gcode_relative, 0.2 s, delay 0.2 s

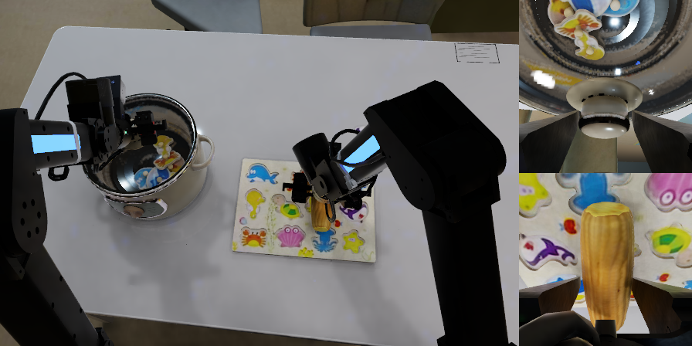R 366 -96 31, 34 -5 -94, 15 99 0, 59. L 446 285 186, 62 4 -79, -9 100 -1, 50. Camera -1 0 850, 46 5 -89, -1 -100 -6

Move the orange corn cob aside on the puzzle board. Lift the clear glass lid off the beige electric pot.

T1 G91 G1 X1.3 Y0.0 Z0.7 A0.0 B-0.3 C-0.2 S56.4
T2 G91 G1 X-0.2 Y0.0 Z-0.7 A0.5 B0.1 C0.0 S48.0
